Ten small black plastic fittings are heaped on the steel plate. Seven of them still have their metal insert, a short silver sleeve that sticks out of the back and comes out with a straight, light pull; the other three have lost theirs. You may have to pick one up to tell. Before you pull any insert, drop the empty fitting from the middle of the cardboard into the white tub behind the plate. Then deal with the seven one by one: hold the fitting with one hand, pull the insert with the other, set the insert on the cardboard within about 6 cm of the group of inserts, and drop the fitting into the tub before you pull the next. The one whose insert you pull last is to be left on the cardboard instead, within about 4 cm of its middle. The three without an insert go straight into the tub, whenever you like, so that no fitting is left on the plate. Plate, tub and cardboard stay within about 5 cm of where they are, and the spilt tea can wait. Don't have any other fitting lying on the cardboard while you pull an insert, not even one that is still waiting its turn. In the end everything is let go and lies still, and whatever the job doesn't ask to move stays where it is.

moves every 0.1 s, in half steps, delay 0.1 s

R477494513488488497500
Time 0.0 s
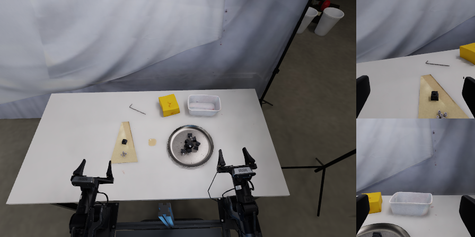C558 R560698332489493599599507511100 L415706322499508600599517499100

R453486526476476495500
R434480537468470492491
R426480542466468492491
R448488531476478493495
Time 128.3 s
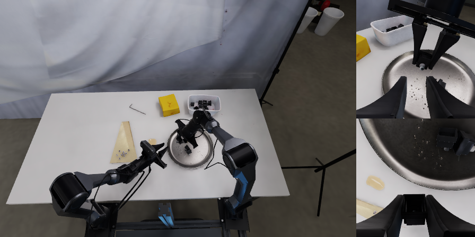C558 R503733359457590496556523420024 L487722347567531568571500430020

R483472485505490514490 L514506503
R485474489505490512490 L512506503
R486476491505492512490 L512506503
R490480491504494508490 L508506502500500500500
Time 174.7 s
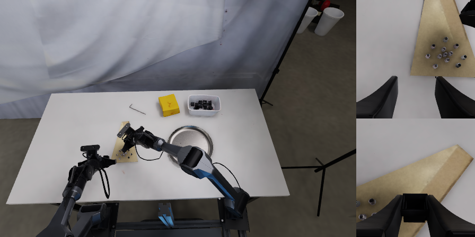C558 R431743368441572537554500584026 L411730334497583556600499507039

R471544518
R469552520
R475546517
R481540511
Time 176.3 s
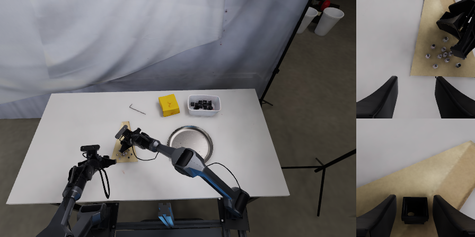C558 R424755372441572537554500584041 L411730334497583556600499507039

R508480494
R517458491
R523438485
R523424485
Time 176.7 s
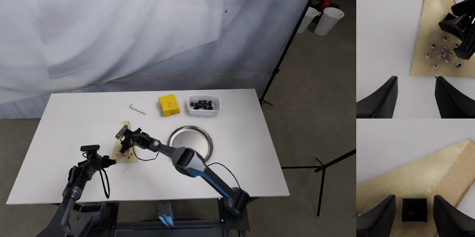C558 R426753371442573537554500584041 L411730334497583556600499507039

R531412480500500502514
R541404474500500500514
R544408472500500500522
R542414472500500500515
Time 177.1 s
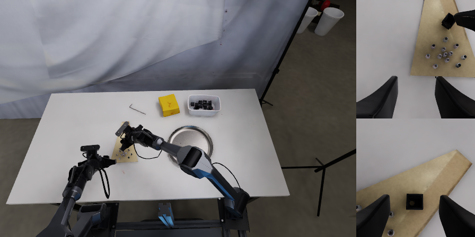C558 R430739368441572537553500585058 L411730334497583556600499507039

R529442480500500500508
R521466485
R512486493
R510498495
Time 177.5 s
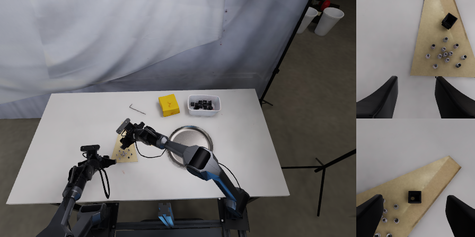C558 R434729366441571538553500585069 L411730334497583556600499507039

R506500496
R506498496
R504496498
R504496498
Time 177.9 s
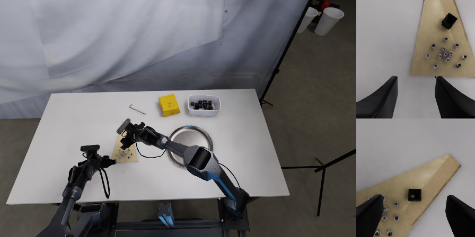C558 R435729365441572537553500585069 L411730334497583556600499507039

R504498498
hold
hold
hold
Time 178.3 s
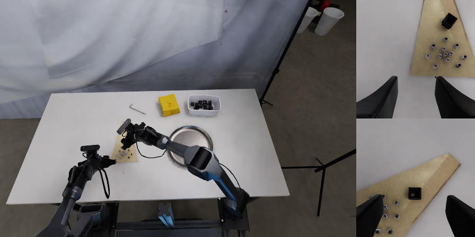C558 R435729365441572537553500585069 L411730334497583556600499507039

hold
hold
hold
hold
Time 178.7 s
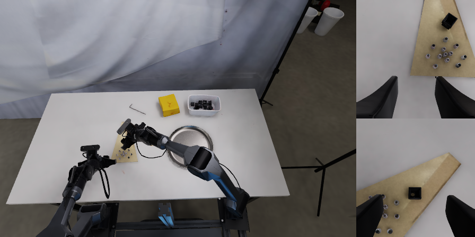C558 R435729365442572537553500585069 L411730334497583556600499507039

hold
hold
hold
hold
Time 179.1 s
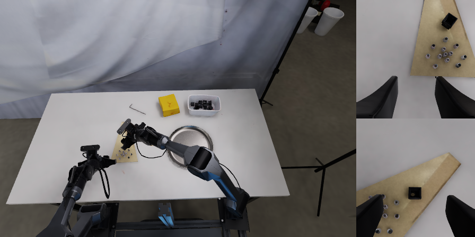C558 R435729365442572537553500585069 L411730334497583556600499507039

hold
hold
hold
hold
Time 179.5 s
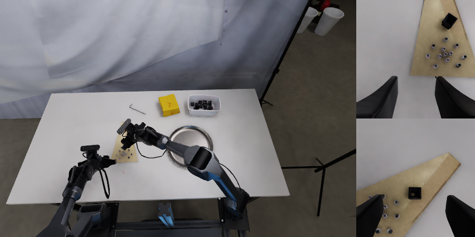C558 R435729365442572537553500585069 L411730334497583556600499507039

done
